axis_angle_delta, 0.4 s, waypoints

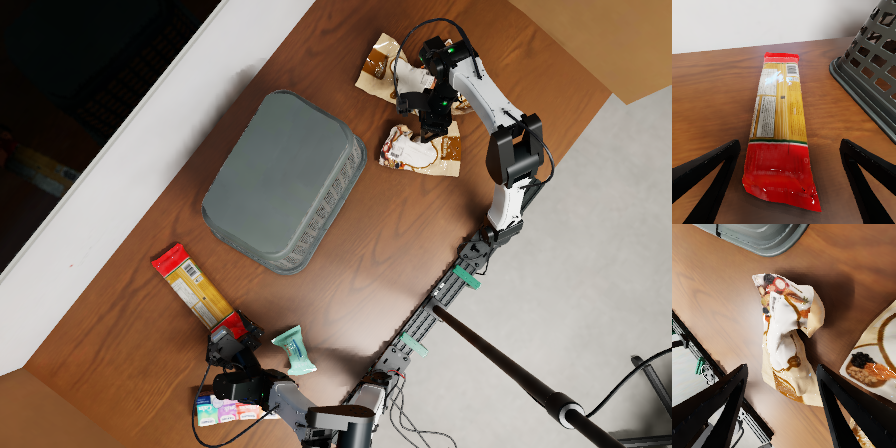R 316 -342 96, -12 46 -88, 51 -73 -45, 66. L 409 369 71, 82 -18 -53, -21 -98 1, 97. Camera 324 25 1275, 2 -3 -100, -79 -61 0

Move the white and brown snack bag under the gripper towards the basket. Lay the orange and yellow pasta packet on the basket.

right position: -1.6 3.7 -6.7; rotation: -0.17 0.73 0.67 0.8; gripper: 6.6
left position: 1.7 0.1 -6.5; rotation: 0.37 0.24 0.90 2.0; gripper: 9.8
